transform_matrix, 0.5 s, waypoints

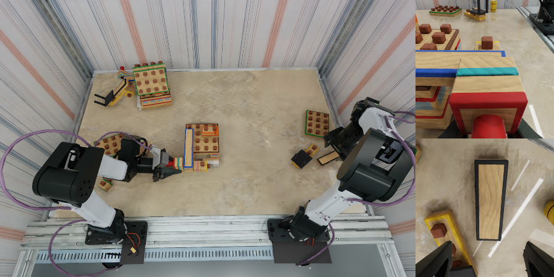R 258 -467 71, 0 1 -100, -91 -42 -1, 58. L 214 101 63, 2 -97 -24, -100 -3 1, 31. Camera -113 -6 845, 49 0 -87, -2 -100 -1
right matrix: 0.422 -0.907 0.004 0.258 -0.907 -0.422 0.007 -0.467 -0.004 -0.006 -1.000 0.071; gripper: 0.058
left matrix: 0.016 -1.000 0.024 0.214 -0.244 -0.027 -0.969 0.101 0.970 0.010 -0.244 0.063; gripper: 0.031

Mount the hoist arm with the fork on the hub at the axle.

right matrix: 0.412 -0.911 -0.008 0.255 -0.911 -0.412 0.004 -0.467 -0.007 0.005 -1.000 0.068; gripper: 0.059
left matrix: 0.016 -1.000 0.023 0.214 -0.244 -0.026 -0.969 0.101 0.970 0.009 -0.244 0.063; gripper: 0.000
